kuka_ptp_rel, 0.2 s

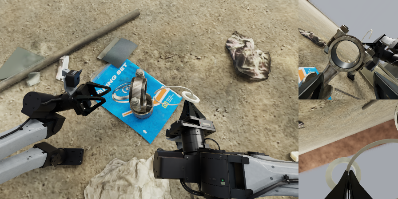R joints 88 91 83 -71 73 -80, 173 -108 299, 96 1 -28, 9 94 34, 3. L joints -24 72 18 67 56 -53, 213 156 258, 17 -98 13, -75 -4 66, 72. Camera 54 -4 717, 30 2 -95, 2 -100 -2

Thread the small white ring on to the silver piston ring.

R: PTP_REL {A1 -2.30, A2 -2.67, A3 -5.02, A4 14.25, A5 0.18, A6 -12.35}
R: GRIP(0.0)
L: GRIP(73.1)
